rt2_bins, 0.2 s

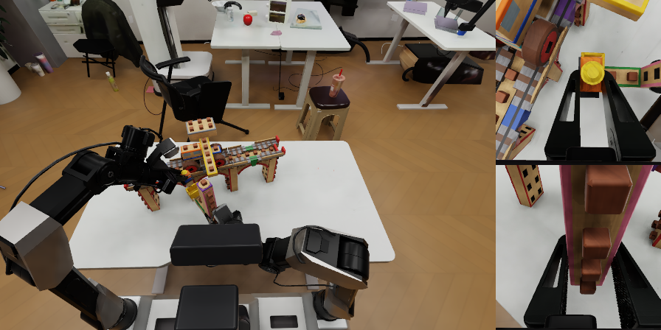R 239 37 160, 78 58 -26, 60 -80 0, 31. L 312 118 263, 44 -56 -70, -79 -62 0, 17. Camera -86 -54 804, 62 -4 -78, -4 -100 1

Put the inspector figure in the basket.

0 128 128 128 128 128 128 255 128 123 123 129 129 126 255
